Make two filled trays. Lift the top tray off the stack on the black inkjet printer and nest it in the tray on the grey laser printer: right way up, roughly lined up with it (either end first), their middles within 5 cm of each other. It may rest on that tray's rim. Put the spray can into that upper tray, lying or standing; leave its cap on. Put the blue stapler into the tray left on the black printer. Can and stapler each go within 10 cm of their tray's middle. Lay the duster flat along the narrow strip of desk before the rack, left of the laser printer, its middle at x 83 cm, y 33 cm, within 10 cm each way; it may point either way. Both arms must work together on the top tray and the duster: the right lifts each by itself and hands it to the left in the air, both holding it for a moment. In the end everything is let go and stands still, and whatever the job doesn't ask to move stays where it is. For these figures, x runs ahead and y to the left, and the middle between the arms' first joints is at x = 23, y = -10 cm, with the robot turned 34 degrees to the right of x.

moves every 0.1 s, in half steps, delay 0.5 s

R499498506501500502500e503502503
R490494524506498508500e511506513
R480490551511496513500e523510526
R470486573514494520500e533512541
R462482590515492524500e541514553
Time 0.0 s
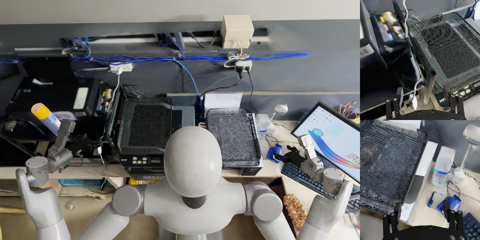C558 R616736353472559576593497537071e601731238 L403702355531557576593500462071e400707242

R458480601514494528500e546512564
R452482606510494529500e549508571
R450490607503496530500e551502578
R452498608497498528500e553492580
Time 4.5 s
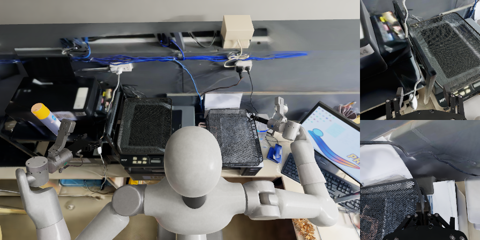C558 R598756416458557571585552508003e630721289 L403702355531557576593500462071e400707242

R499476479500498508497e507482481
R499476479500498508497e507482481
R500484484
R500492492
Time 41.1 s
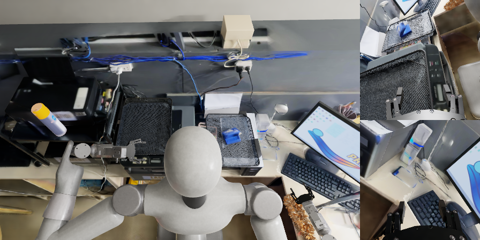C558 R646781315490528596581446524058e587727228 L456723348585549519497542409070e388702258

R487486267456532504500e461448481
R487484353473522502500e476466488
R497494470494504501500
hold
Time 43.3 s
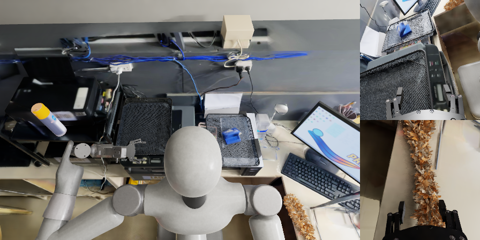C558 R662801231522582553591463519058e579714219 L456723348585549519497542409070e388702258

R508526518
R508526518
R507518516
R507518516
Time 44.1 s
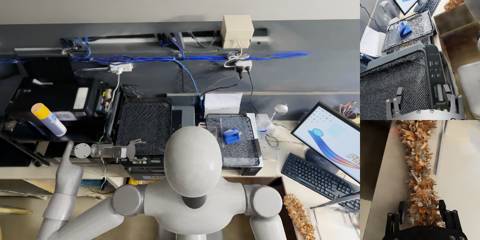C558 R666809236522582553590463521058e583719223 L456723348585549519497542409070e388702258

R503504505500500500460
R501502502500500500460
R500500502500500500468
R500500502500502500469
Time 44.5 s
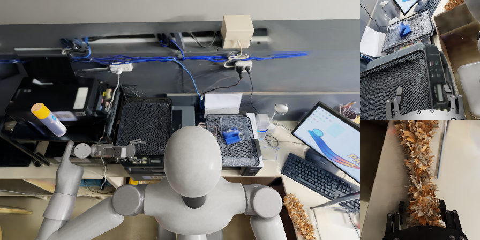C558 R667813239522582553590463521058e585721224 L456723348585549519497542409070e388702258

R500500502500502500469
R500488498
R500476498
R500470498
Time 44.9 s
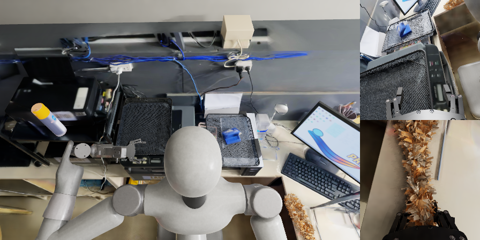C558 R667813240521582553590463521032e586722224 L456723348585549519497542409070e388702258

R501470496
R501468496
R501468496
R500468498e487494493
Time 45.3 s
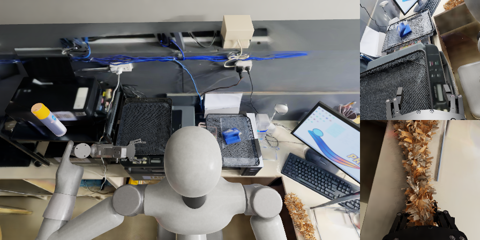C558 R667812240521582553591463521031e585721224 L456723348585549519497542409070e388702258

R502474499e491498496
R502486499
R502496499
hold
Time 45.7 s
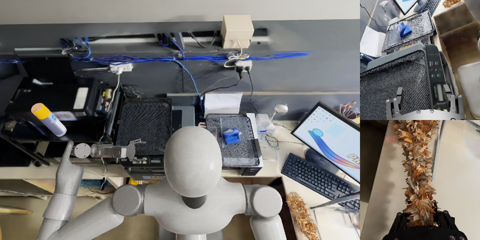C558 R667806240521582553591463521031e583718222 L456723348585549519497542409070e388702258

hold
hold
hold
R494490523507494496490e497494497
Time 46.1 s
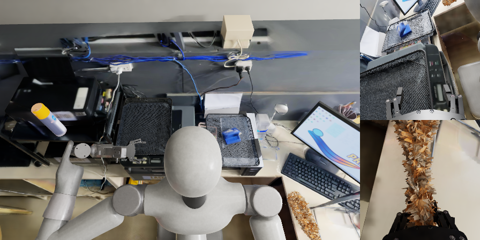C558 R667802240521582553590463521031e581717221 L456723348585549519497542409070e388702258

R469472577521480489490e484476488
R427450633540468487490e472454479
R390430653553468492490e467442476
R383424631551476500490e468444480
R414444578536488502490e477458486
R461476526514496501490e489480493
R487496501
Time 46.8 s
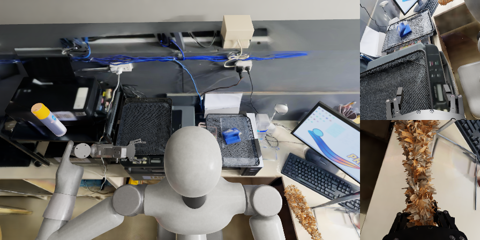C558 R664797252521573565586454524031e579714220 L456723348585549519497542409070e388702258

hold
hold
hold
R494502525506498501490e503508503
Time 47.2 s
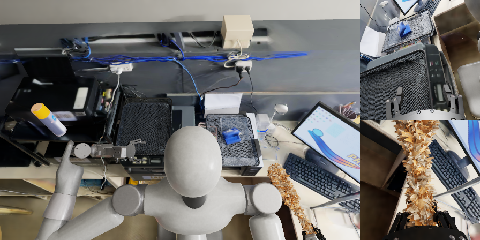C558 R646784275512548587581445520031e574705216 L456723348585549519497542409070e388702258

R481502598520492503490e512530509
R458494694538484505490e526562521
R427460775556476505490e537588533
R396404819571472504490e546604550
R428424699547482503490e531566536
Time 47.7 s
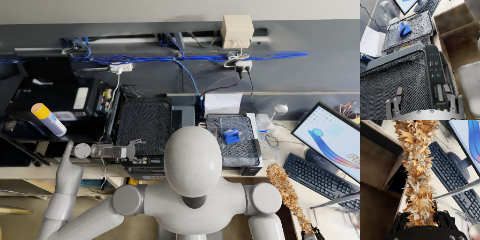C558 R645784275511548587581445520031e574705216 L456723348585549519497542409070e388702258

R410380690550480504490e532568547
R367302732571476504490e543588572
R393338664555478501490e534566557
R392318616555480501490e534558564
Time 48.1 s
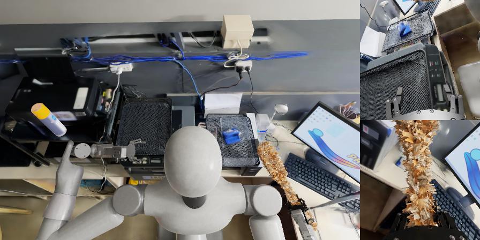C558 R634779317500521598581443512031e579717221 L456723348585549519497542409070e388702258

R359252608571480504490e542564584
R392310565553482502490e530544563
R409328522547484503490e527534560
R399302501552484504490e530536571
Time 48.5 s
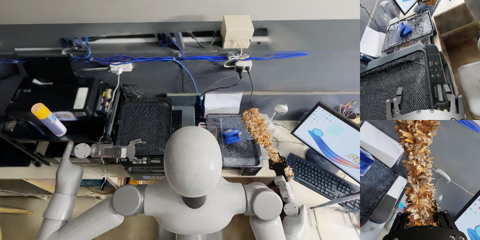C558 R614751359486480597582442500031e587733232 L456723348585549519497542409070e388702258

R398304480553482502490e529532570
R440386477532490503490e518518545
R474454488514496501490e509506521
R492490498
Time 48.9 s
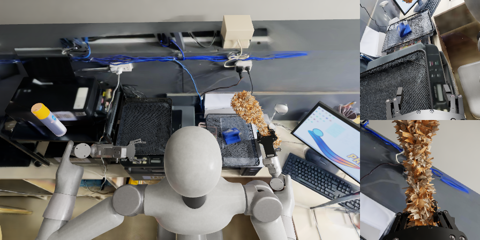C558 R594716375477448583583445489031e592742243 L456723348585549519497542409070e388702258

hold
hold
hold
R495502505e503500505
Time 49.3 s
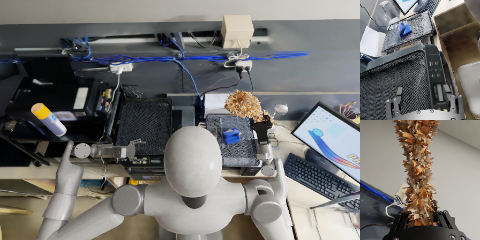C558 R577683373473425560586453480031e597747254 L456723348585549519497542409070e388702258

R479508520497498497490e501508515
R454516538492498492490e493520529
R430520553491498486490e487528546
R409520563492498484490e483536564
R388518572492498480490e479538579
R369510574493498476490e478536593
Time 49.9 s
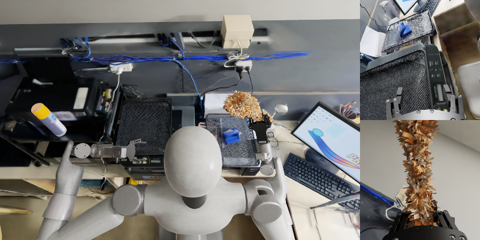C558 R576683374472425560586452481031e597748256 L456723348585549519497542409070e388702258

R353500572494498472490e475530607
R339488563500500467490e472522619
R334472551504502464490e470512627
R333458538509504463490e469500632
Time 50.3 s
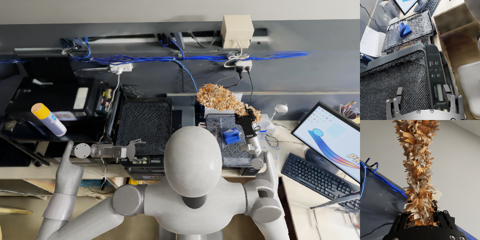C558 R559689386462434565579440486031e595753266 L456723348585549519497542409070e388702258

R339444521515508462490e468486634
R347434505523510464490e469472632
R361424488529512466490e470460628
R377420473532516469490e470450618
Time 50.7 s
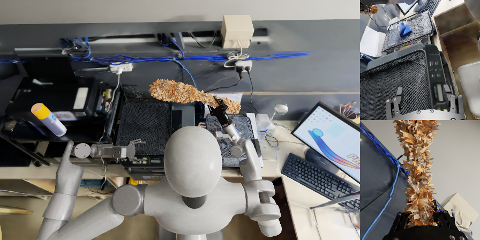C558 R527692401449449569562422488031e590759288 L456723348585549519497542409070e388702258

R394416461535516475490e470442608
R411420450536514480490e474438594
R429428446537514484490e477438581
R443438445533512489490e478442565
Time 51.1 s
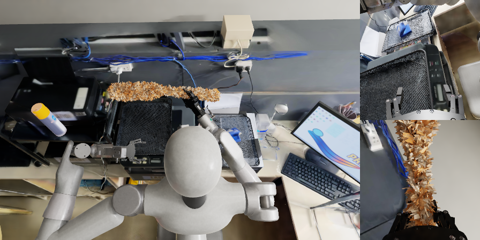C558 R495684406442458569535410475031e584755313 L456723348585549519497542409070e388702258

R456450451527510492490e482450551
R468462460522506495490e485462536
R481476475513502499490e491476520
R492488490e496490509
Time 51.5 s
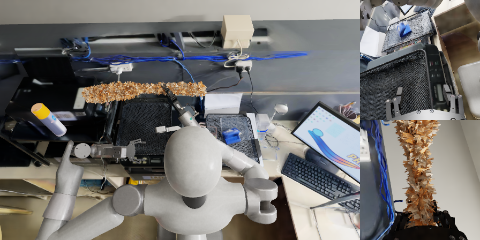C558 R476669398443452567514414451031e579745333 L456723348585549519497542409070e388702258

R499494498
hold
hold
hold
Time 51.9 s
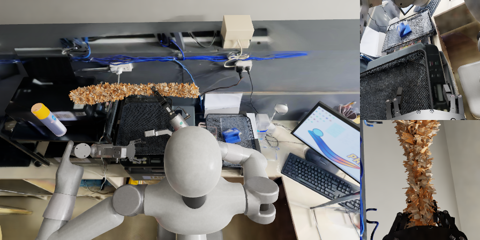C558 R468661390444444561506424436031e576736343 L456723348585549519497542409070e388702258

L492456525527494500500e506512491
L477348564582482499500e520540476
L465258562624476497500e532564469
L471288518603482498500e528558478
L487404495545490500500e515530489
L497478497510496500500
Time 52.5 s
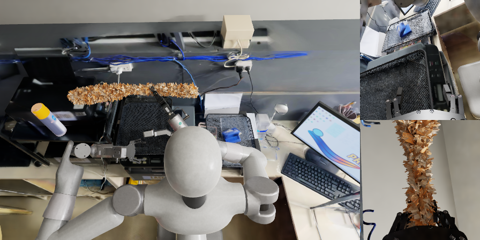C558 R467660389444444561506424435031e576735344 L456723348585549519497542409070e388702258

hold
hold
hold
L492480527509492504500e488494518
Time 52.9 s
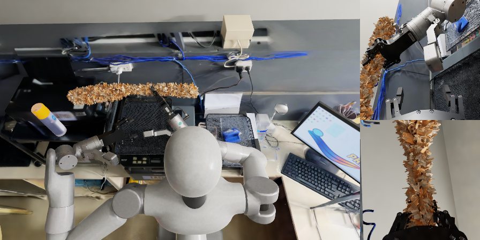C558 R467660389444443561506424435031e576735344 L451686358581520555507589456070e393711254

L476428585528476511500e464480557
L470374618546466515500e451464587
L481380588540476512500e462464575
L497440532519492507500e483482535
L501486506
hold
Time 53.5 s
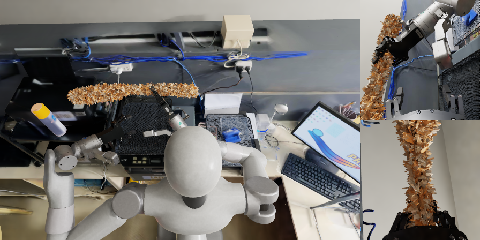C558 R467660389444443561506424435031e576735344 L448679363576517563508594466070e392712256

hold
hold
L513498515e494490515
L541494551499500498500e483468547
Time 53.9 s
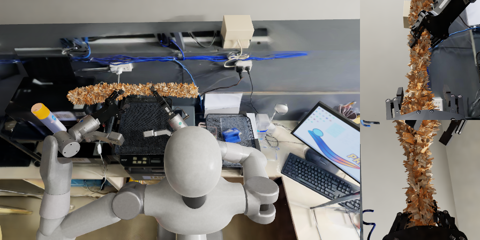C558 R467660389444443561506424435031e576735344 L445662377566506575505599487070e385706268

L566496575e477452571
L560502559e484458560
L529504525e494482525
L505502505
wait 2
